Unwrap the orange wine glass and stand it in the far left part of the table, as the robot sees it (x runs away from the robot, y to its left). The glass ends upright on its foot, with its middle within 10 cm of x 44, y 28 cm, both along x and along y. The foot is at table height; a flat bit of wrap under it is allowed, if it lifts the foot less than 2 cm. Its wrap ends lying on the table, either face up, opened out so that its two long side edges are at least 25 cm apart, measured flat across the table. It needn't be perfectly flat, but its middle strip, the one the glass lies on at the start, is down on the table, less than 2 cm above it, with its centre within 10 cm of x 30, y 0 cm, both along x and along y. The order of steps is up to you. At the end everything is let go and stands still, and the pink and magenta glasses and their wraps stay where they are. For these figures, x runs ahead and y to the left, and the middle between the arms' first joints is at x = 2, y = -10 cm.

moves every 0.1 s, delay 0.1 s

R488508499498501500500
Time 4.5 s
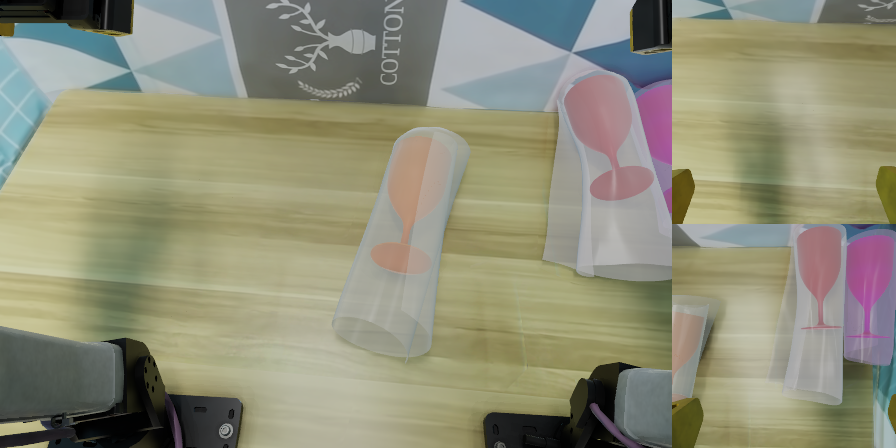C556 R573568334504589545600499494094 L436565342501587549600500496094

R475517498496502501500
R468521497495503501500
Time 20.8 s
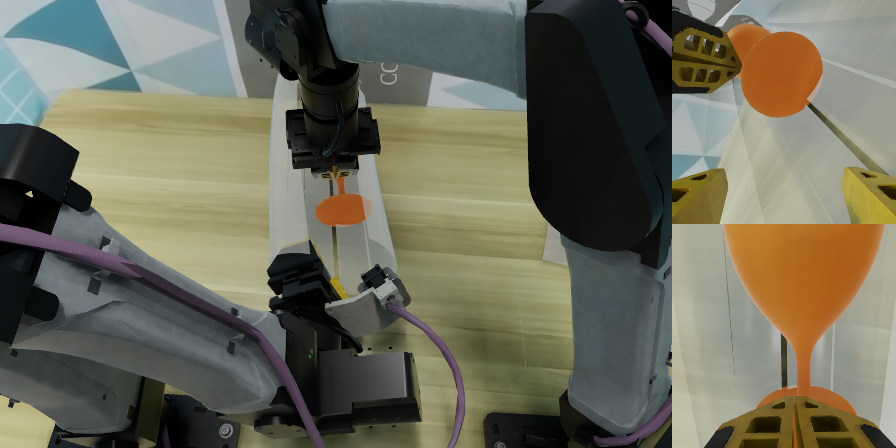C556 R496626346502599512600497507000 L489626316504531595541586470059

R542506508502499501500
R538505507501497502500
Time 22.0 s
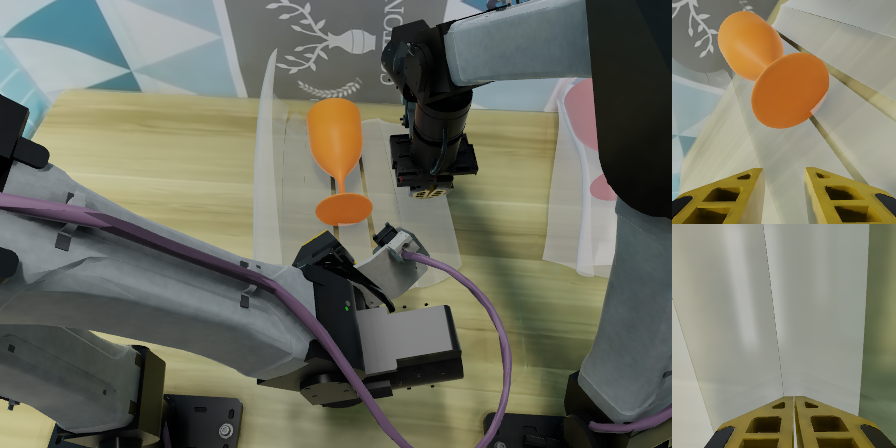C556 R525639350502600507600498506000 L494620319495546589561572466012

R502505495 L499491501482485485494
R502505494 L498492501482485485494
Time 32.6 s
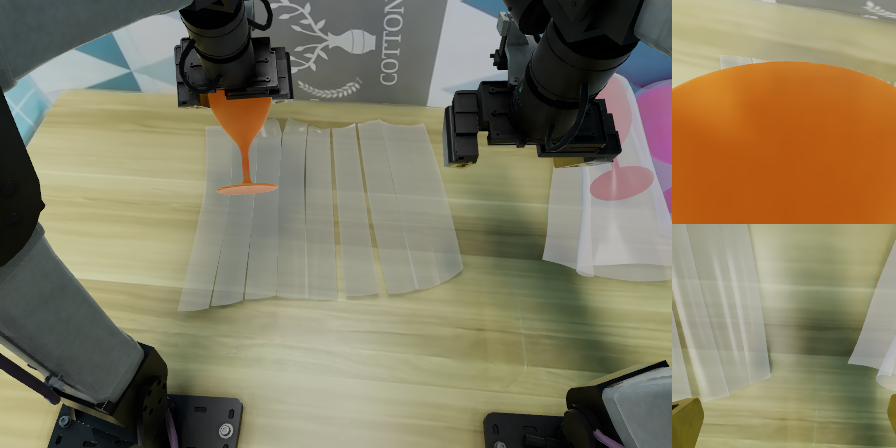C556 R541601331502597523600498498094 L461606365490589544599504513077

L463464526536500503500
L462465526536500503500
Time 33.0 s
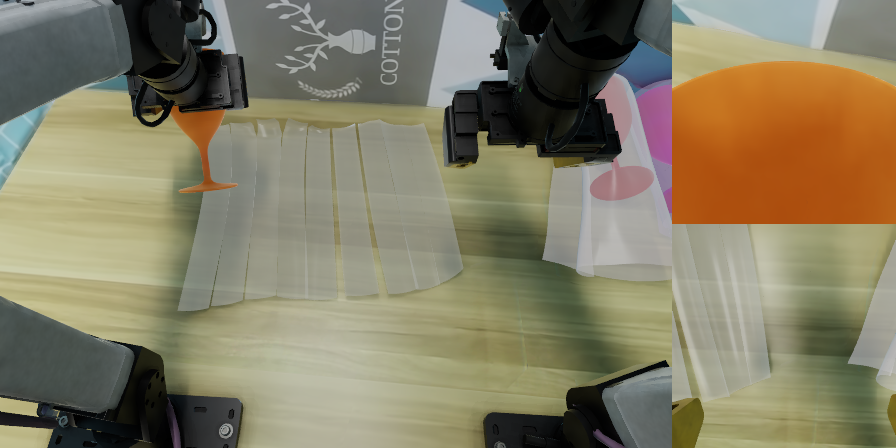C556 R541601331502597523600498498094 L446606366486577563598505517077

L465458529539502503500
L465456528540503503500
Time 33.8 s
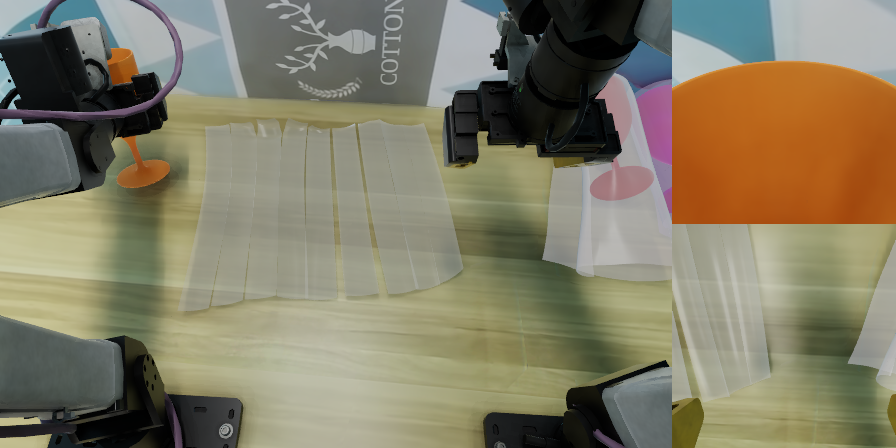C556 R541601331502597523600498498094 L420608372479542588597500523077

L490461518525505505500
L492463515522504505500
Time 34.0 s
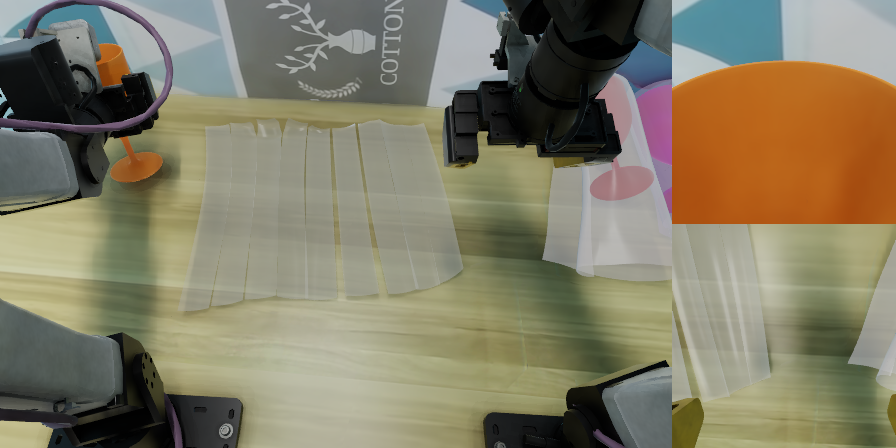C556 R541601331502597523600498498094 L417607373479535591598500522077

L495464513520504504500
L495466512518503504500
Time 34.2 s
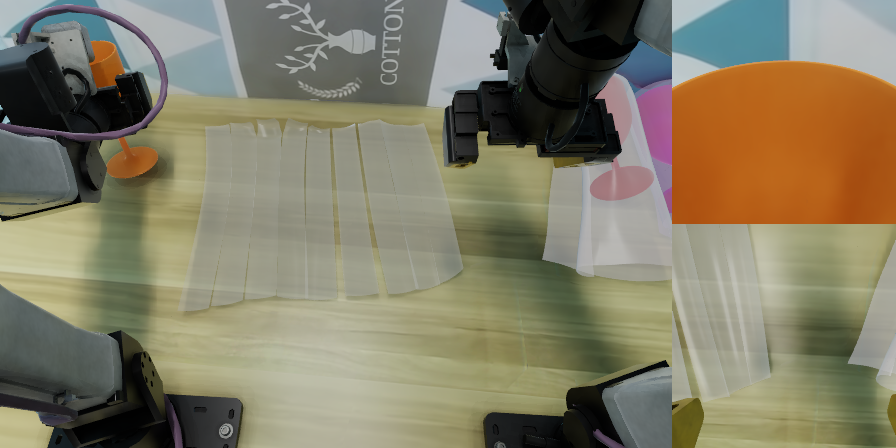C556 R541601331502597523600498498094 L415607374480531593598499522077

L495468511517503504500
L495471510516503504500
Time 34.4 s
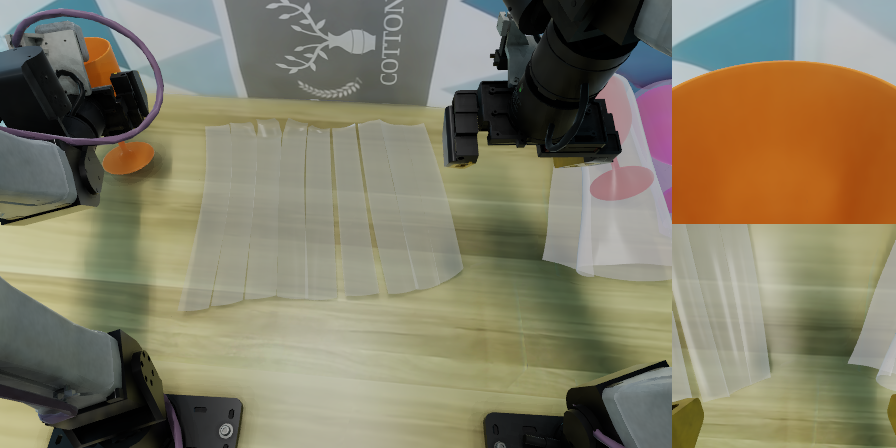C556 R541601331502597523600498498094 L414606375480528594598499522077

L495472509515503504500
L497471509514503504500
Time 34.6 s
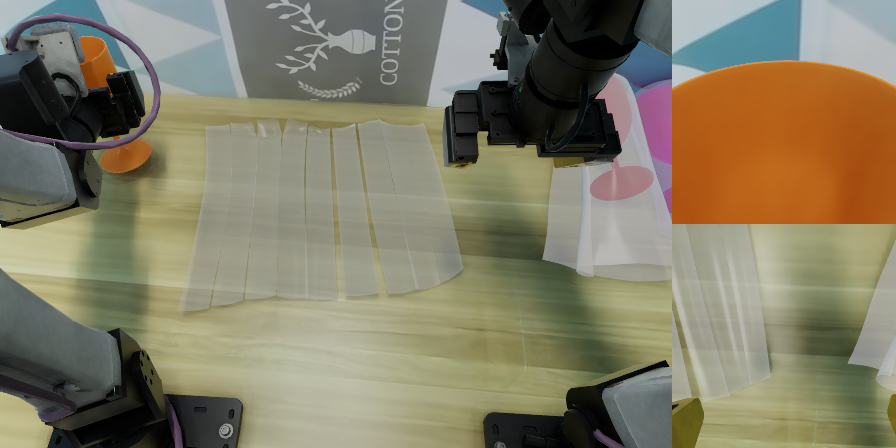C556 R541601331502597523600498498094 L412607375479526594598498522077

L500470509513503504500
L503470508512503503500
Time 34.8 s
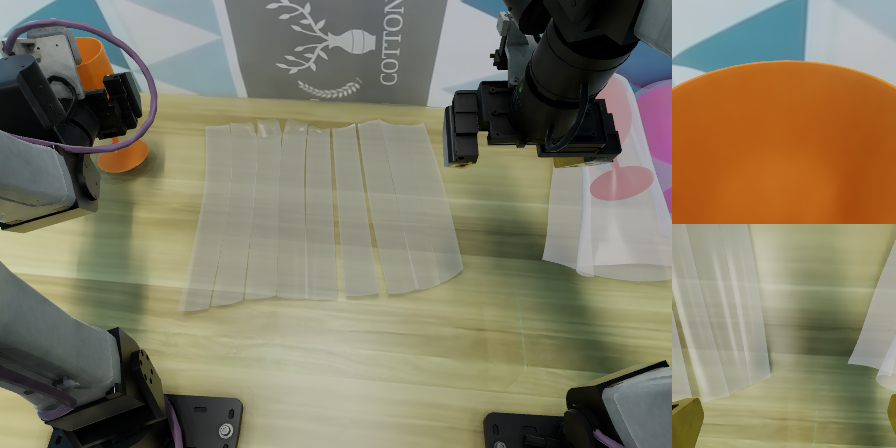C556 R541601331502597523600498498094 L412606375480524595598498521077

L503472507511503503500
L503474507510502503500
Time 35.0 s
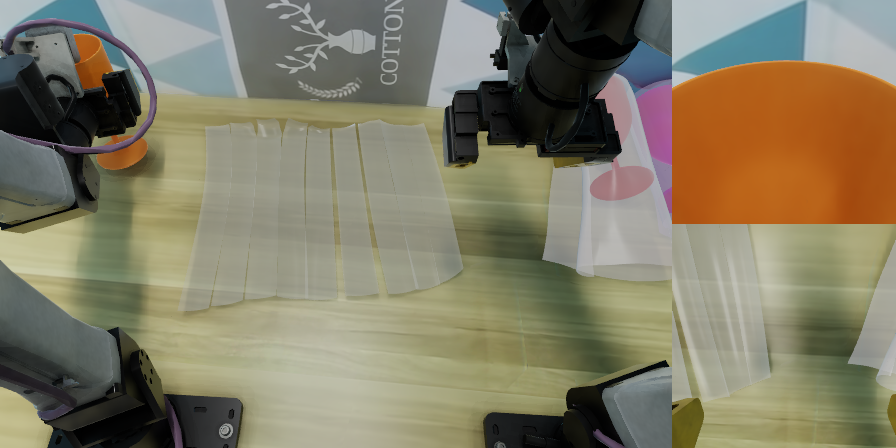C556 R541601331502597523600498498094 L412605375480523595598498521077

L502475506509502503500
L502477506508502503500
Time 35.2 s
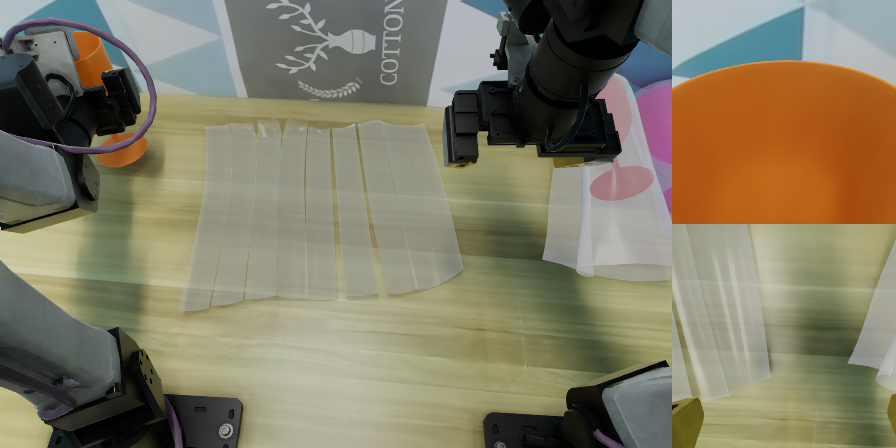C556 R541601331502597523600498498094 L412604376480520596598499520077

L502481505507501502500
L501484504505501502500
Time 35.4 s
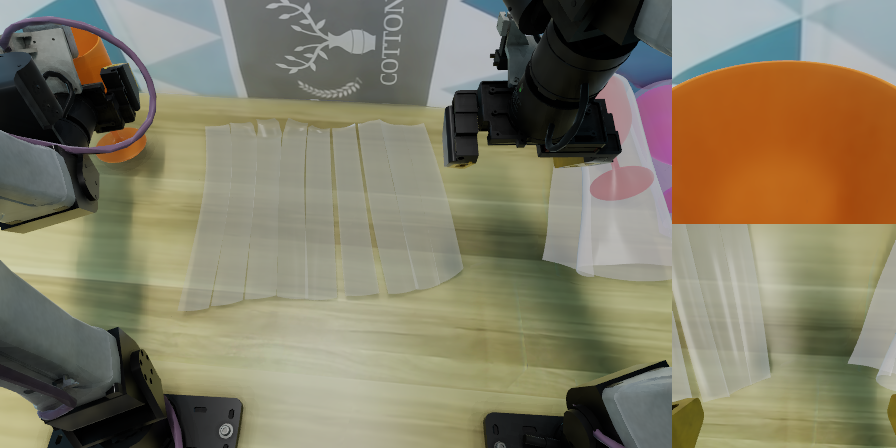C556 R541601331502597523600498498094 L412602376481518597598499519077

L500487503504500501500
L500491503
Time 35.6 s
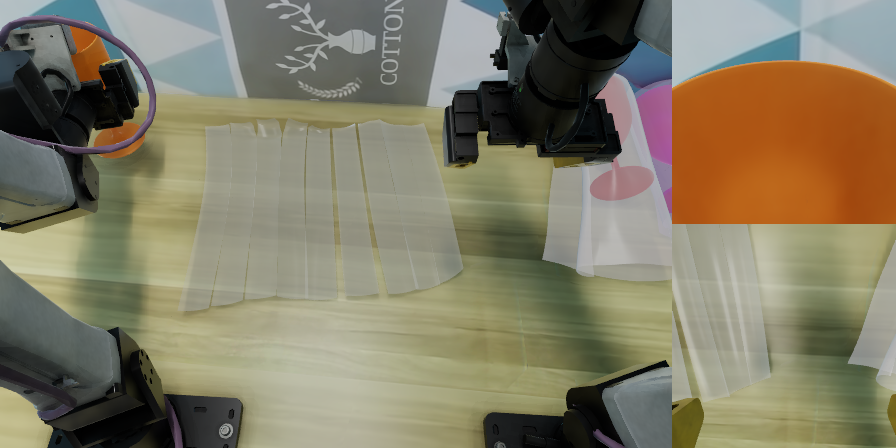C556 R541601331502597523600498498094 L412601376481516597598499519077

L500492502
L499495501
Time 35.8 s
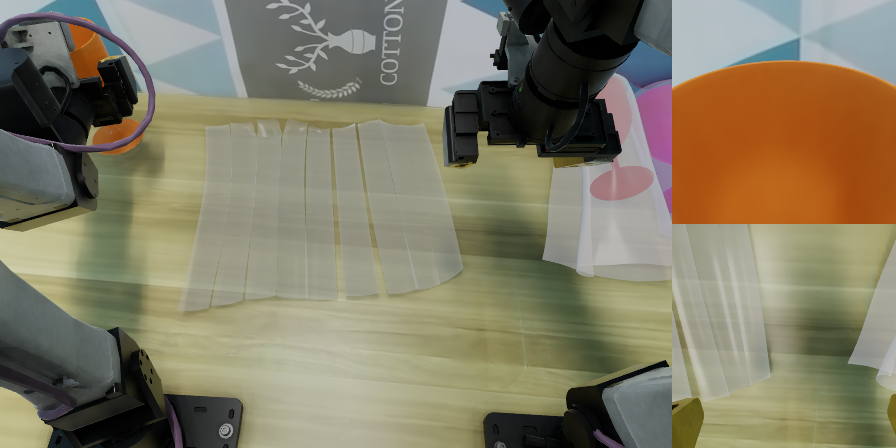C556 R541601331502597523600498498094 L412600377481515597598499519077

L499497500
hold
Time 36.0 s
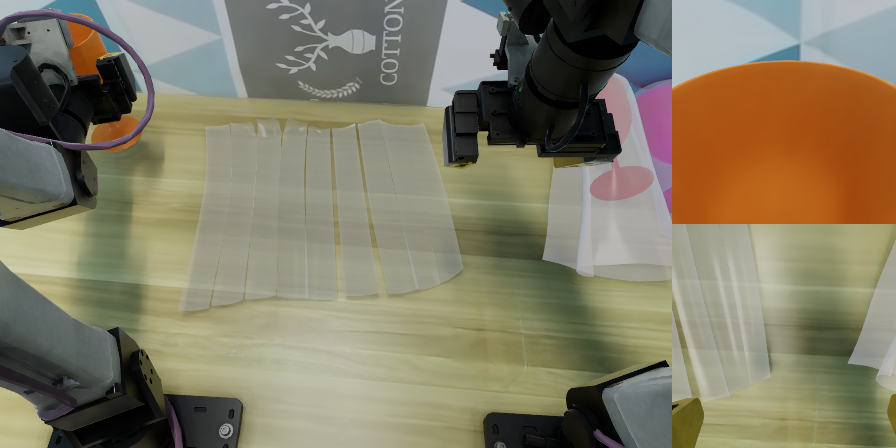C556 R541601331502597523600498498094 L412599377481514597598499519077

hold
hold
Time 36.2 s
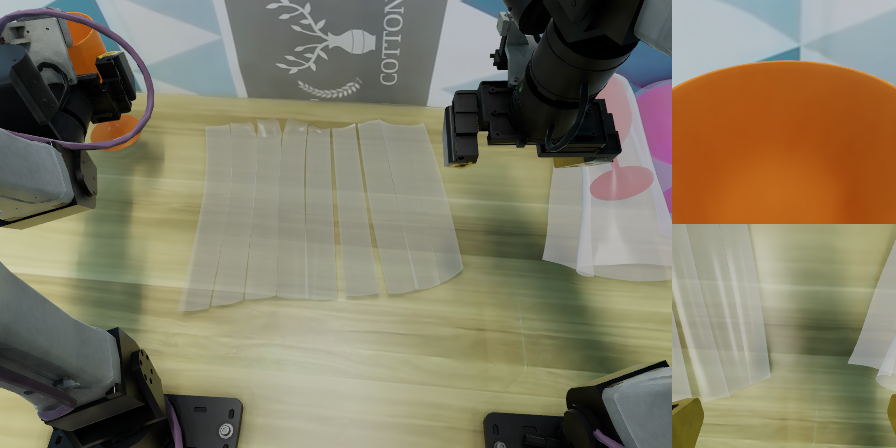C556 R541601331502597523600498498094 L412599377481514597598500519077

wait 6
L500511500
L500520500
L500527500
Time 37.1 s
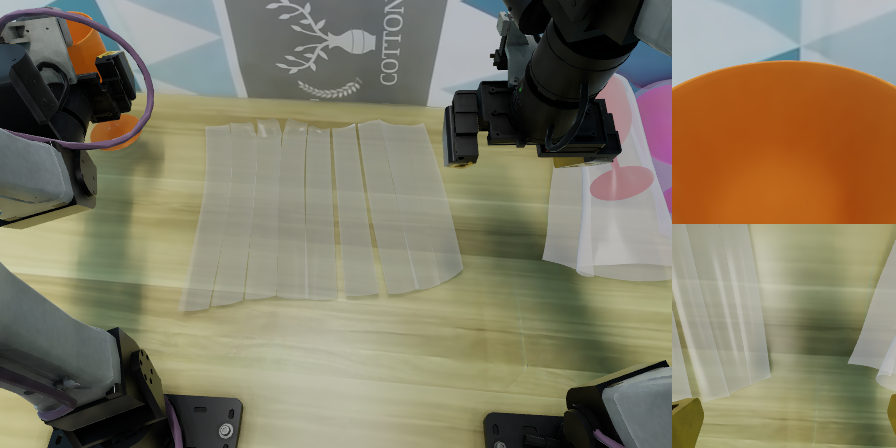C556 R541601331502597523600498498094 L412599377481513597598500519077

L501534498
L502530496
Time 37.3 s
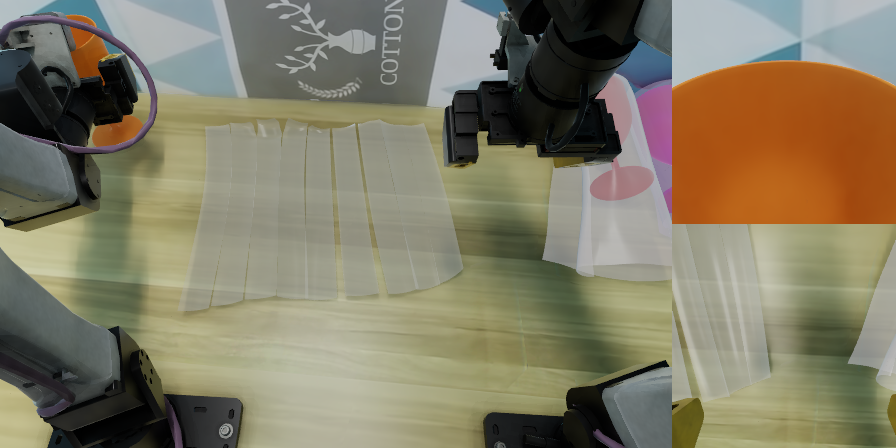C556 R541601331502597523600498498094 L411604378481514597598499519077

L502522496
L502517496
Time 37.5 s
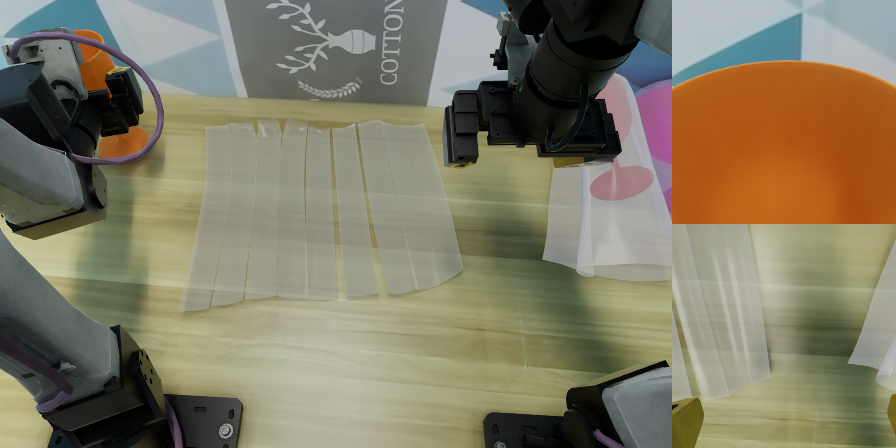C556 R541601331502597523600498498094 L411606378481514597598499519077

L502517496
L502518495
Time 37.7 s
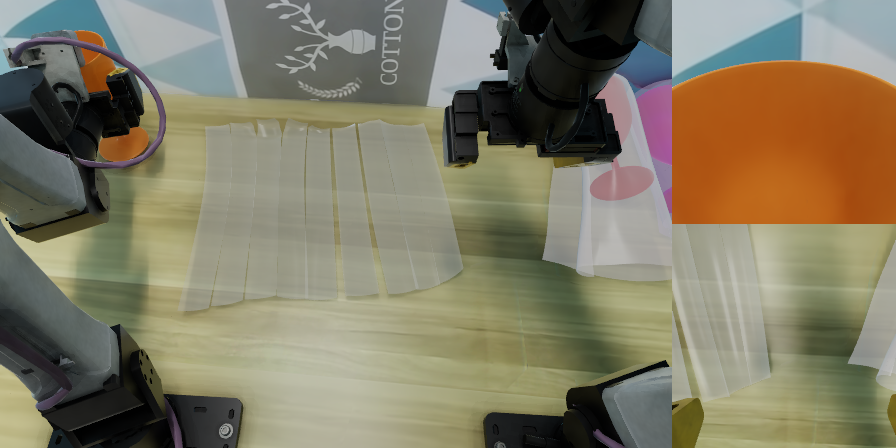C556 R541601331502597523600498498094 L411607378481513597598500519077

L502516495
L502513495498501499517
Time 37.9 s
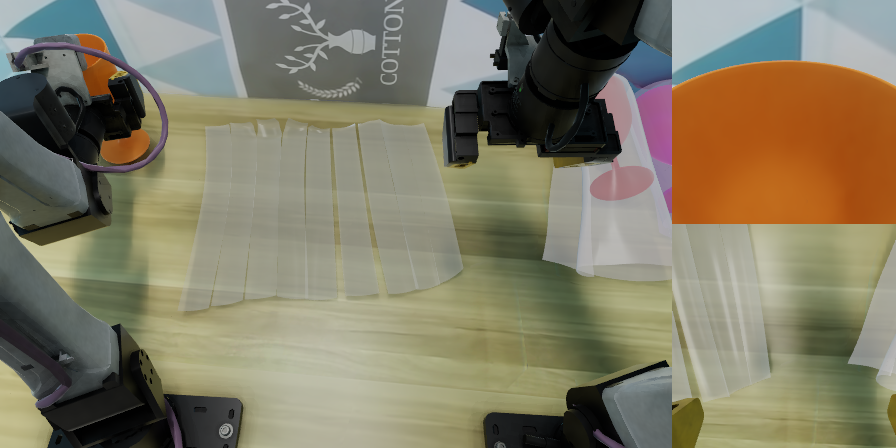C556 R541601331502597523600498498094 L411607378481512597598500519077

L503513495498501499517
L503515495497500499511
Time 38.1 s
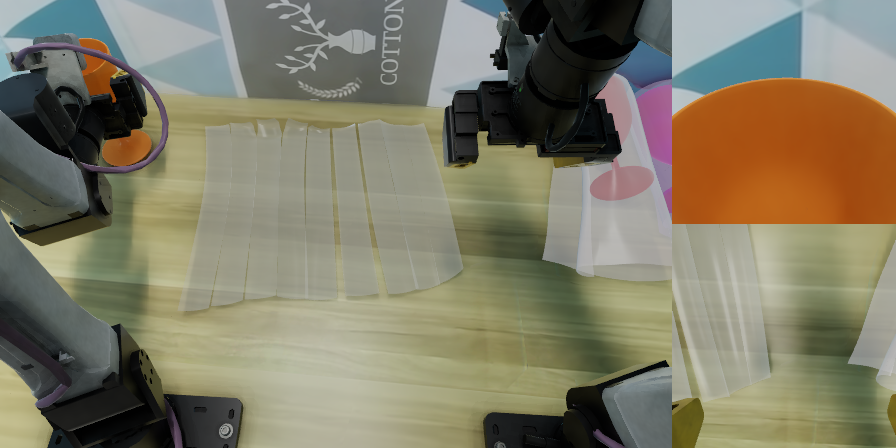C556 R541601331502597523600498498094 L411607378481511598598500519093

L503516495496500499500
L501512497497500499500
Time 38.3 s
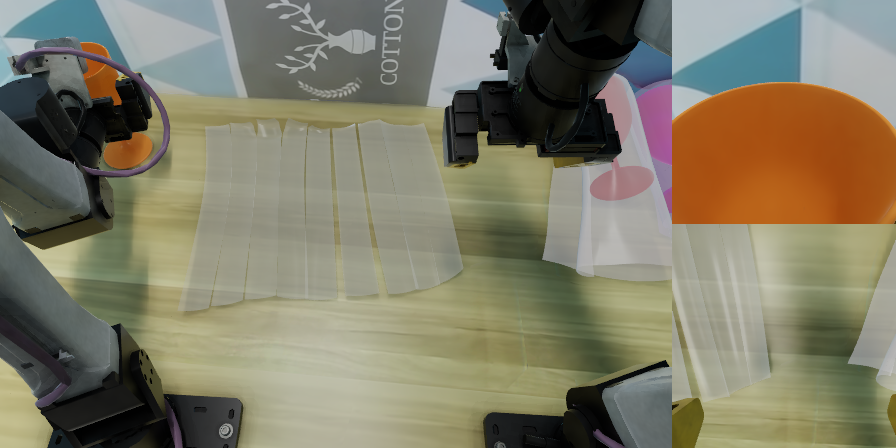C556 R541601331502597523600498498094 L412609377481513597598500519093

L501506499
L503500486
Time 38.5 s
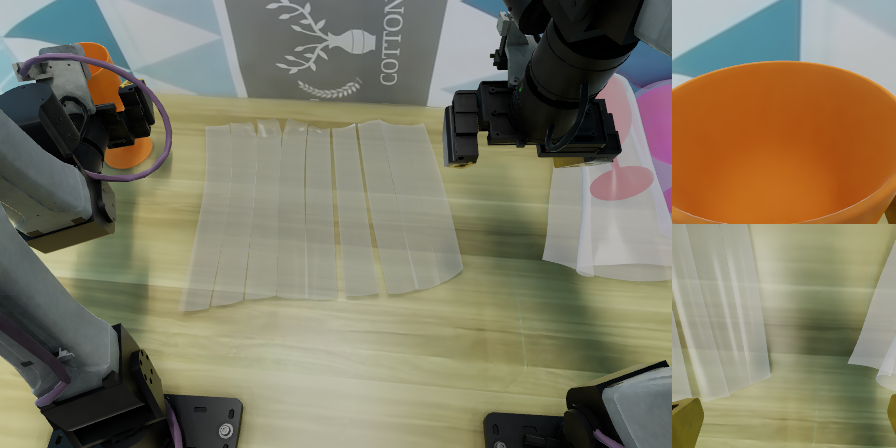C556 R541601331502597523600498498094 L412611377481514597598500519093

L505497472
L507492462
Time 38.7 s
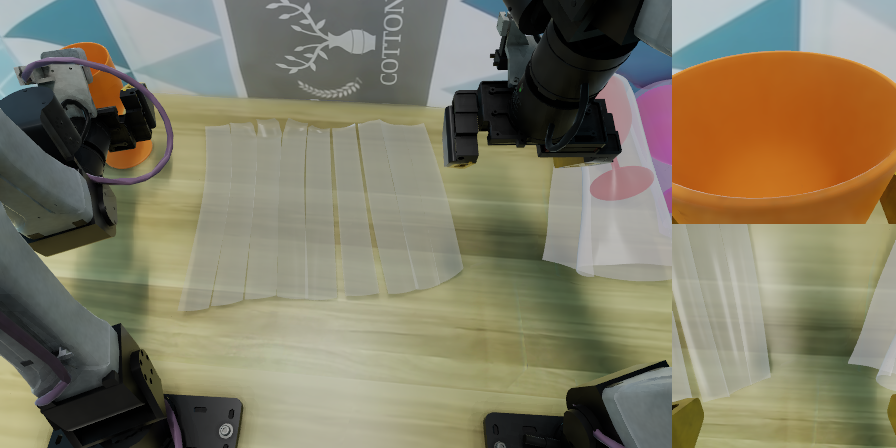C556 R541601331502597523600498498094 L413613373481517597598499519093

L506482461501500501500
L505479464497501500500
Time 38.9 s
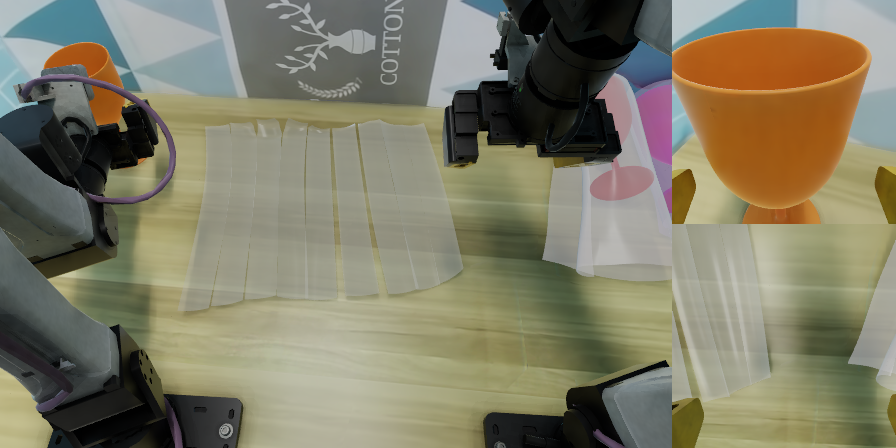C556 R541601331502597523600498498094 L414610366480515597598499520093

L506484468492502499500
L507492473488502498500
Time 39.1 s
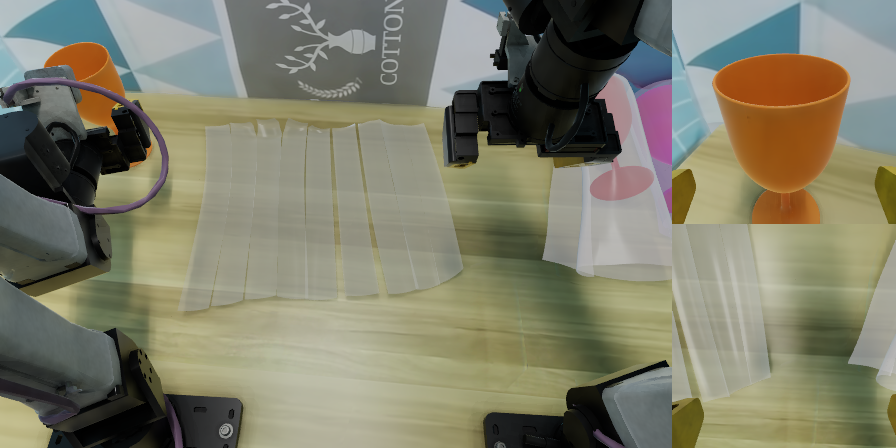C556 R541601331502597523600498498094 L414603361479512597598500521093

L509501468480502496500
L510506462473502494500
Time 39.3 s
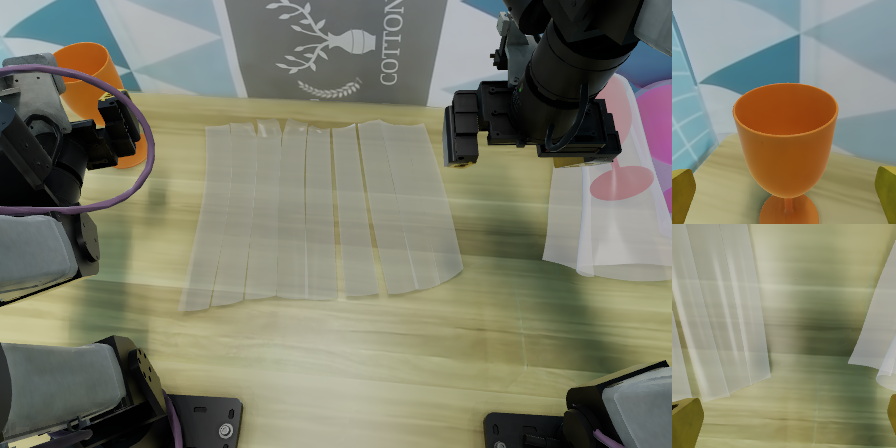C556 R541601331502597523600498498094 L415599357479515597598500521093

L507507471477502494500
L506511483482502495500
